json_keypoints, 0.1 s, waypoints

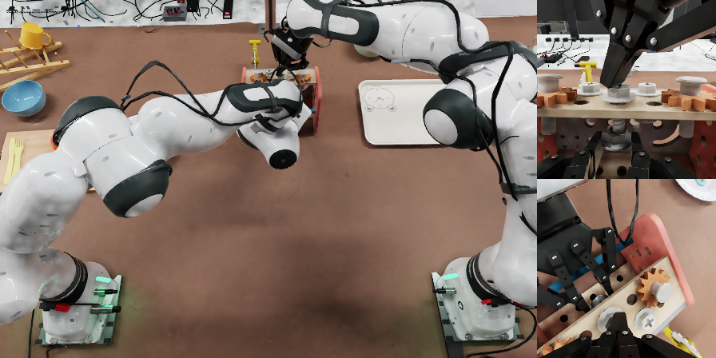R 603 -24 179, -7 38 -92, 55 79 29, 0. L 577 -24 109, 92 0 -40, -1 -100 0, 32. Camera -188 -2 1049, 44 2 -90, -1 -100 -2
{"right": {"points": [611.2, -70.2, 289.4, 597.2, -32.1, 176.0, 608.1, -16.4, 181.8]}, "left": {"points": [467.0, -23.3, 156.7, 577.0, -49.8, 109.1, 577.3, 2.2, 109.1]}}

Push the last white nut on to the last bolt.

{"right": {"points": [600.8, -73.0, 261.8, 583.1, -37.4, 148.1, 594.4, -21.4, 153.2]}, "left": {"points": [469.0, -26.5, 163.7, 579.4, -38.2, 117.0, 579.6, -17.3, 117.0]}}
